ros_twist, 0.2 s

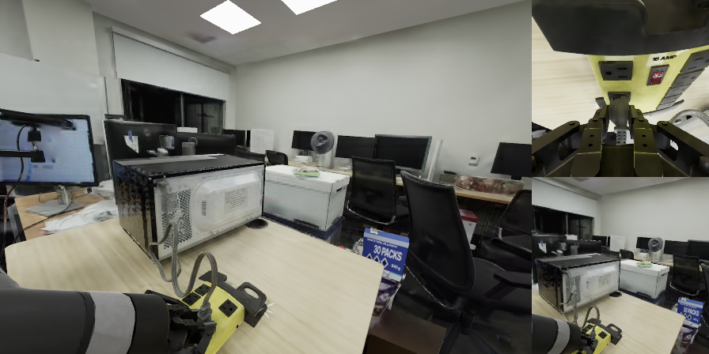R 378 -310 71, 76 8 -65, 0 99 12, 21. Camera 223 -531 376, 80 56 -22, 59 -81 6

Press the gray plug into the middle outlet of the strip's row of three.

twist: {linear: {x: -0.001, y: 0.002, z: -0.005}, angular: {x: 0.00, y: 0.00, z: 0.00}}
gripper: {position: 0.000}
